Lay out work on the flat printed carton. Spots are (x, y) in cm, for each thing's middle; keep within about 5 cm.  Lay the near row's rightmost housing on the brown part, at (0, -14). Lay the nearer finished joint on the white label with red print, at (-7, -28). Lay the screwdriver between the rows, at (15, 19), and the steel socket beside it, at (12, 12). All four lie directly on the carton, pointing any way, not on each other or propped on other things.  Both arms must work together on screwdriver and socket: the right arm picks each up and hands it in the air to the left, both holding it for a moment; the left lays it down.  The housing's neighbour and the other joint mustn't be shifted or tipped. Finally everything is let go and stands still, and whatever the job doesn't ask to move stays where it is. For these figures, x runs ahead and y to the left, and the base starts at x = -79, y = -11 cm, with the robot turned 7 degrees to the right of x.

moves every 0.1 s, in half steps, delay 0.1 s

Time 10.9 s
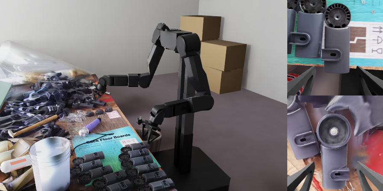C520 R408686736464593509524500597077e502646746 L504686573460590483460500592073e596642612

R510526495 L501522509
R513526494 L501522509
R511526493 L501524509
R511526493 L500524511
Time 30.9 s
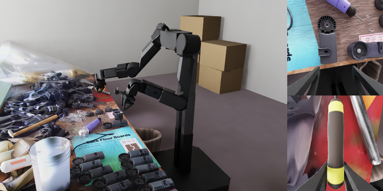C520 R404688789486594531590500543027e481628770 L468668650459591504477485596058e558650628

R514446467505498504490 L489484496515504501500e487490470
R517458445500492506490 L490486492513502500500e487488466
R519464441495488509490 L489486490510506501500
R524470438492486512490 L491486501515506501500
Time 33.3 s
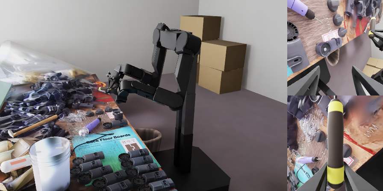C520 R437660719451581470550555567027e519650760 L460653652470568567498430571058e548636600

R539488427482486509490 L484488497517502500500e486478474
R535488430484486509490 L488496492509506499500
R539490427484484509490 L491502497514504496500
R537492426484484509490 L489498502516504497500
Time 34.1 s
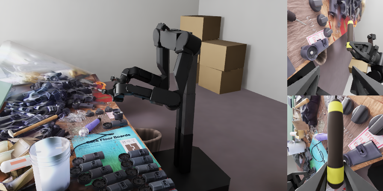C520 R450657691449565443528575561027e536653747 L456648655475551582503416554058e544632596

R539494431486484510490 L488508515511504498500
R538498435487486508490 L486508523511502498500e482496504
R539498425483484505490e517500493 L484506533511502500500e476496507
R539500427485484505490e508500503 L487514530
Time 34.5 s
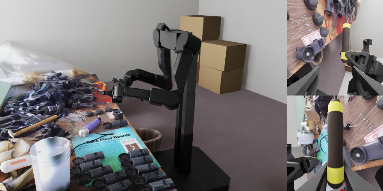C520 R456654678450554432515583554027e540653746 L454649657477546586503412548058e542632596

R534506440491484507490 L491514526
R527512461495488502490 L493510527
R519514469496492501490 L493510527
R518506466493492502490e489500513 L493514527
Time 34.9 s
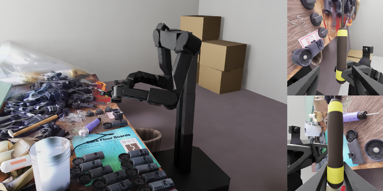C520 R461653668454546424506587549027e542653746 L453651660478545586504412547058e540632597

R518508472496494499490e483500517 L495512526e487498508
R510512489 L495512526e487498508
R497508501 L495512521
R496506501 L490510518
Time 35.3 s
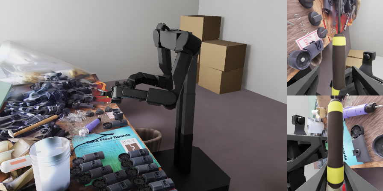C520 R464654664456543421504588547027e540653748 L453653664478546586503412547058e538632598

R496504501e481500519 L493506519
R496504501e477498522 L493504519
L493506519
R499498497 L492508523
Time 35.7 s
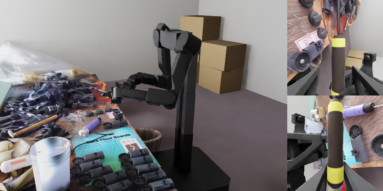C520 R463655664456544422504588547027e539653750 L452654665478545586503412547058e538632599

L493508525
L494506517
Re488498511 L497504509
Re488498511 L495502507
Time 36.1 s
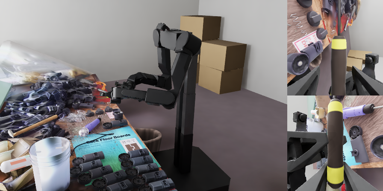C520 R463655664456544422504588547027e538653751 L451655667478545586503412547058e537633601

L495502507
L495502507501500498460
L495500507501500498460
L497498508500500500460
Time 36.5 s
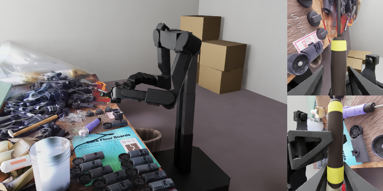C520 R464655664457544422504588547027e537653751 L451655668478545587503412547035e537633601

L499500504500500500474
L499500502500500500474
L499500502500500500474
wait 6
R501498498500500500530
R501498498500500500530
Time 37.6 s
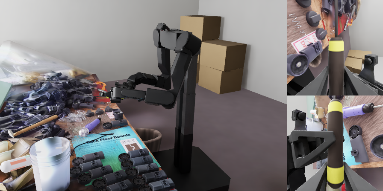C520 R463655664456545422504588548028e537653752 L451655668478545587503412547027e536633602

R501498498498500499526
R500502500500500500507
R499504502
R499504502
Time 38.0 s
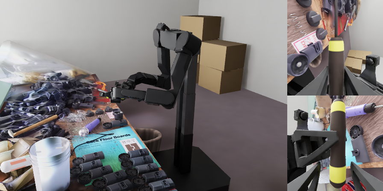C520 R463654664456544421504588547055e537653752 L451655668478545586503412547027e536633601

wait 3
R509494516 L503494484
R516486533 L508488467
R517482559503504499488 L510488442496498501490
R513486577508506496488 L510486423491496501490
R499492580510506497494 L506490415487496502490
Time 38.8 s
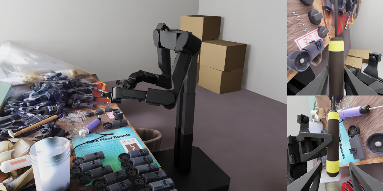C520 R466652670456546423506587548046e538653756 L453655664480547586502413548027e537632599

R487496578511508498500 L504494421484496503490
R479512577514510496500 L504502423482496504490
R479516571515510495500 L504508421480496503490
R476520574515510493500 L504510421478496501490
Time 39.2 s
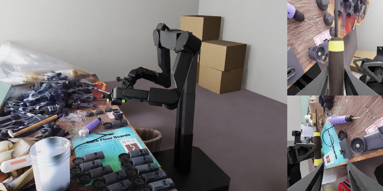C520 R463653684454553429511583555043e538651764 L454656650478556580502418557027e541627592

R472514573514510496500 L503510420477496500490
R470514574514512496500 L505512419477496500490e511462457
R473516571515510495500 L507516420478496501490e513462458
R472516573517510495500 L510520419477496498490
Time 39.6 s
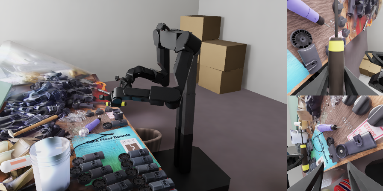C520 R459657698453562437519577561043e536649771 L454657637476566571503427569027e542622585

R469516576517510495500 L508520418477494498490
R466514573517510495500 L506518422479496499490
R466518573517510495500 L507518420477496498490
R466518573517510495500e484488526 L506518415477494498490
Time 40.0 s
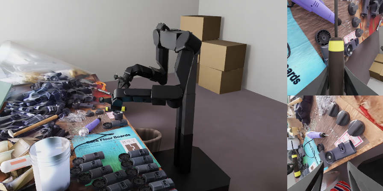C520 R454660711452570447526569568043e533646779 L455661624474576560502438578027e544617580

R469522576515512493500e487488525 L508516418477494498490
R468520573515512493500 L508518416477494498490
R467520575517512493500 L510516419479496499490
R465518575517510495500 L510516417479494499490
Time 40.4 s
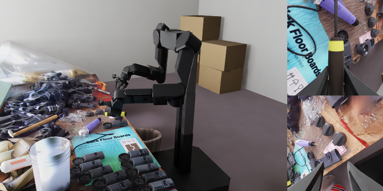C520 R449664725452577458533560572043e530643784 L456664611474584548500450587027e546613577

R468520573515510493500 L509516414477494498490
R469522576517512493500 L510516417477494498490
R466520577517512493500 L508514418477494498490
R469520576515512493500 L512514417479496499490
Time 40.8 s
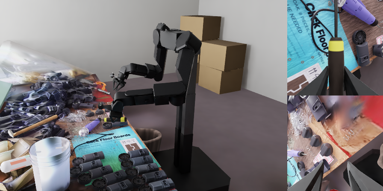C520 R444667738454583469540551576043e526639790 L456668598472590535499464593027e547610574

R466518577517512493500 L511514415479494499490
R468518578517512493500 L512516411477492498490
R469518576515510493500 L513516415477494498490
R470520579515512493500 L512514417478494496490
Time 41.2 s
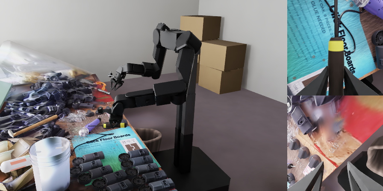C520 R438671751456588480547541578043e522636795 L457671585471594521497478597027e547607572

R470520580517512493500e481486512 L513514415480494497490
R468518578517512493500e480488510 L513514415479494499490
R470520574515512493500 L516518412477494498490
R470518579517512493500 L517534428482494498490
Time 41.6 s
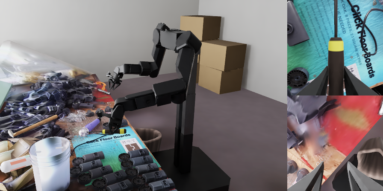C520 R433675765459591493554531578043e519633797 L457674572471595507496492600027e546605571

R472520579515512493500 L514546441488494498490
R473520577515510493500 L514560465493496495490
R473520575516512491500 L510568484
R473520577518512491500 L504560501
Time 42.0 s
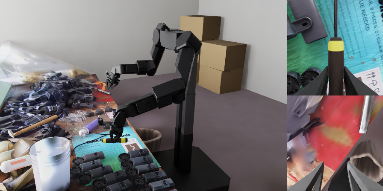C520 R428678778463593504561521577043e514629800 L459682562471596498494500600027e545605572

R474520574517510493500 L507550498
R479522571515510493500 L512540489
R482518562513508492500 L512536489
R484514552511508493500 L508530494
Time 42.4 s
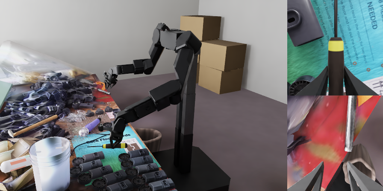C520 R423681791468594515566511574043e509626801 L459691562471596498494500600027e541608575

R491508533508504496500 L507520498
R494508528508504496500 L506514496
R493506525508504496500 L506514494
R491504526505504498500 L506516496
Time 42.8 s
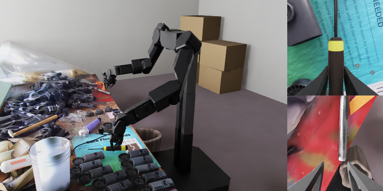C520 R421683796471594520569506573043e505625801 L459694562472596498493500600027e539609576

R491502526505502498500 L505512498
R493504525505502498500 L505510498
R495504521505504498500 L504510495
R495502521505504498500 L503512497
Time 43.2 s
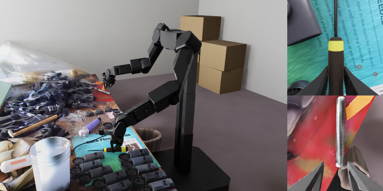C520 R420684800473594522570503572043e503624800 L460696562472596498493500600027e538609577

R493502521507502498500 L503510497
R494500517 L501504496
R499500510 L503502497
R500500506 L503502497e506508502
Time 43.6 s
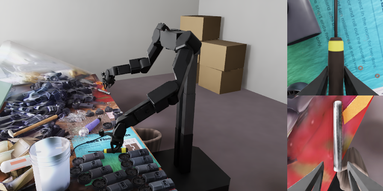C520 R419685802474593525571501571043e502624800 L460697562472596498493500600027e538610577

R500498506 L503502497
R500498506 L503504503
R500500506 L508508501
R501500504 L511508500
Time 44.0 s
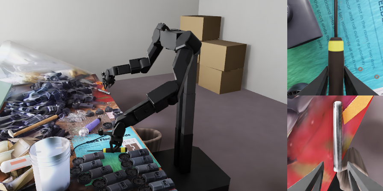C520 R419685802474593525571501571043e502624800 L458696562471596498494501600027e538610578

L511508500
L509508499
L504506499
hold
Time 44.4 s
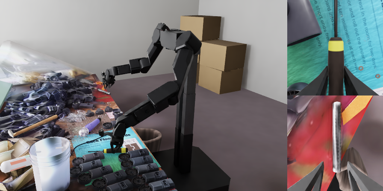C520 R419685803474593526571500571043e502624800 L459697562472596498493500600027e538610578

hold
hold
hold
R499510502 L499500502500500500516
R501522504 L502500501500500500516
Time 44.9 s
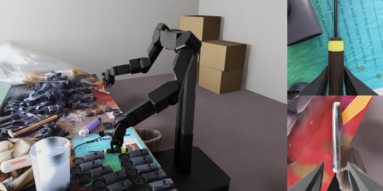C520 R419685803474593526570500571043e502624800 L460697562472596498493500600027e538610578

R503534503 L499500502500500500515
R504540499
R504546489494502500500 L499488502
R503548486492502499500 L499474502
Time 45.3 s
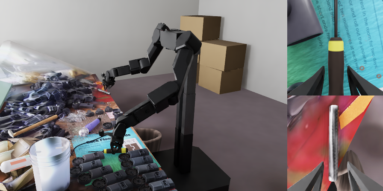C520 R418689806473592529570498572043e502624799 L460697562472596498493501600041e538610578

R503544491494502498500 L497462501
R503538492494504498500 L499460496
R503532491494502498500 L504466489
R504524489 L505480493
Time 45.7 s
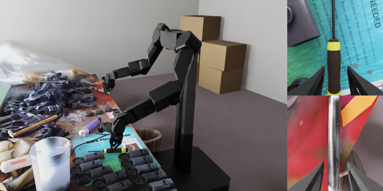C520 R418695806473592528569499572043e501626797 L459692563473596498494501600041e540610576

R505514487 L503484497
R503510486 L505482493
R502508484 L505478491
R502508484 L504476489
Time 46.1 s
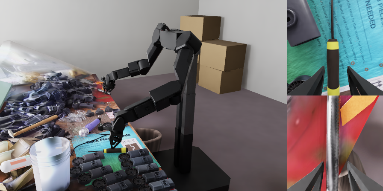C520 R419697807474592528569498572043e501626796 L459690564473596498494500600041e541609575

R502508484 L503476491
R500506487 L502482494
R499502496 L503486492
L505492493
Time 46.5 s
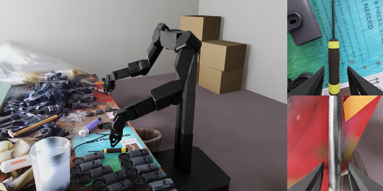C520 R419698805474593526570500572043e501627795 L459687563472596498494500600041e542608574

L505492491
L505492491
L506494489
L505496491
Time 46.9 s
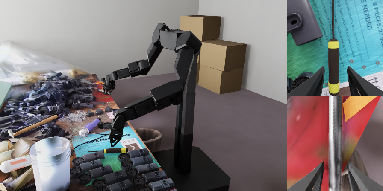C520 R419698805474593526570500572043e501627795 L459687563472596498494500600041e543608574

hold
hold
hold
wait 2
R500500500500500500460 L500490500
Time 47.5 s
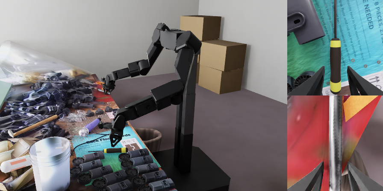C520 R419698805474593526570500572043e501627795 L459686562472596498494500600041e543607574

R500500500500500500460 L500480500
R500500500500500500471 L498464499
R500500500500500500479 L497456501
R506482494500500500479 L494450506503502503500
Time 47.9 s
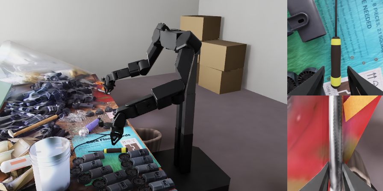C520 R419698805474593526570500572022e501627795 L460682562473596498493500600041e545606572

R510464489500500500479 L491450514505502504500
R511440481 L489452519505502504517
R515428486503496503490 L488454528507504505517
R514422484504494506490 L489460536509504503510
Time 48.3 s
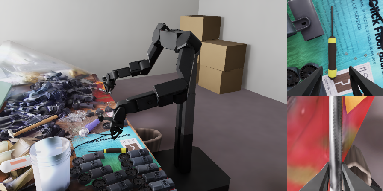C520 R422692800476594523572501570022e503627797 L460674565473596502493496600052e548604570

R514426473502492507490 L490468541512502502500
R517442453497488508490 L490478545512504502500
R519452445495486509490 L494486547515504501500
R519460439491486507490 L495490551515504501500
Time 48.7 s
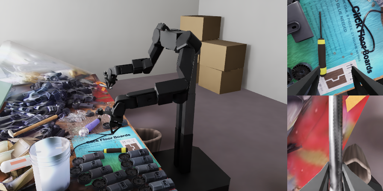C520 R425681794472594520570506571022e507625801 L459668572472595511494487599056e549604570

R518466436491488507490 L493490550515504501500
R517470434488488509490 L493488555516504502500
R521474429487488508490 L491488556515504501500
R526480426485488507490 L489490562516504502500
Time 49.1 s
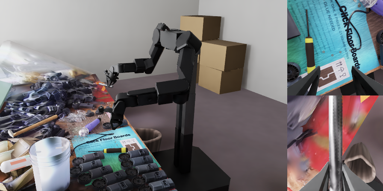C520 R427674782466593512564514575022e510626802 L459666579472594520495477597056e550605570

R525478424485488507490 L487490566516504502500
R523474428487490508490 L489490562516504502500
R523474428487488508490 L489488560516506502500
R524476426485488507490e521526478 L489488560516504502500
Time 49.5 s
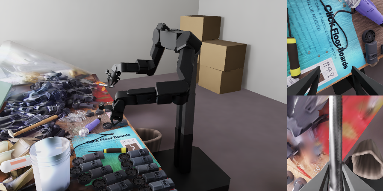C520 R431670769461592500559525577022e513630799 L459664589473591531496467594056e550607572

R528478427485488505490e521526476 L489488560516504502500
R525480428487490508490 L491490562516506502500
R524476432488490509490 L489490560516504502500
R525480428487488508490 L491488561516504502500
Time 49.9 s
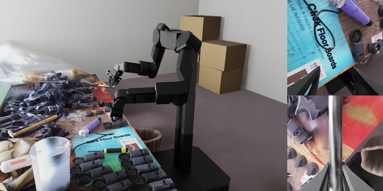C520 R435667755458590488553535577022e516634794 L458661598473587541497457590056e549609573

R527480425487488508490 L491488561516504502500e487504506
R529484423485488507490 L491488561516504502500e485500505
R529484423485488507490 L493490555513506500500
R530486428485488505490 L489484555514506503500
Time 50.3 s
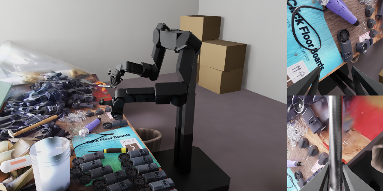C520 R438663742454586477546545576022e518639789 L458659607473582551497447584056e548611574

R531486424485488505490 L487482561516506503500
R529486423487488508490 L488482564516506502500
R530486421485488507490 L490486558516504502500
R531488424485488505490 L492488559516504502500
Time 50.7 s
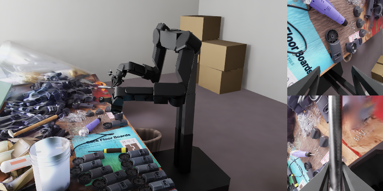C520 R441660728452581466539555574022e521643782 L456656616474576559500438579056e547613576

R530490426485488505490 L494488559516504502500e486508510
R533490425485488507490 L494486559516504502500e484506509
R533492425485488505490 L495490556513506500500
R534492423483488505490 L489484560515504501500
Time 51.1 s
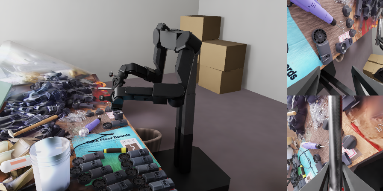C520 R445658714451574455531563571022e524647774 L456654625474569568500430571056e546615578

R530490426485488507490e532520452 L490484564516504502500
R533494425485488505490 L494486564516506502500
R534496427485490505490 L496488558516504502500
R530496428485490505490 L495486557516504502500
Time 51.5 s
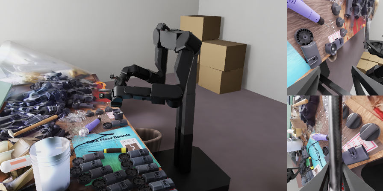C520 R448656700451566444523572565022e529650764 L455652635476562575501423564056e543617581

R534502429486488504490 L494486559516504502500
R532504427486488504490 L491486561517504500500
R532506428487490502490 L494486559517504500500
R534506427487490502490 L492490559515502501500
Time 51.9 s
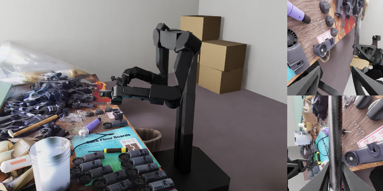C520 R452654686451557434514580559022e533652757 L455649644477553581502417555056e542621584

R535504425486488504490 L493496557514502503500
R534506427487488502490 L491500561512504502500
R532508428487488502490 L490506558509502499500
R524506456491492501490 L492506540
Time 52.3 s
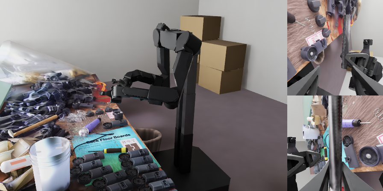C520 R456653672453548426507586551022e536653750 L453648653477547586503413548056e540624589

R521510469496494499490 L494516536
R520506469496496501490e495500509 L490526539
R520504473496496501490e489500513 L490528552
R517506489502494501490 L493526549
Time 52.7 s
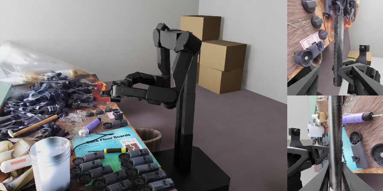C520 R459653664455543422505589546022e537653748 L451649659476545586504412547056e538626592

R502506505 L494524536
R501502504 L496520522
R501502503 L496518522
Re484498520 L496516524
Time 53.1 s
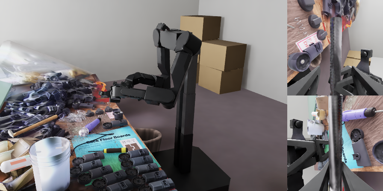C520 R460654664456543422505589546022e536653749 L451652663477545586503412547056e536628595

Re484498522 L496516528
L496516528
R501496498 L497516527
L498516525
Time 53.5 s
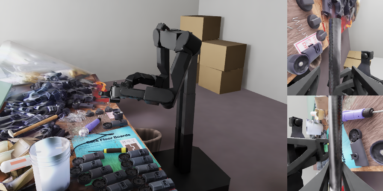C520 R460655665456544422505588547022e534653751 L450653666477545586503412547056e535628597

L499514521
R501496498 L499512515
R501496498 L500510513
L500510513
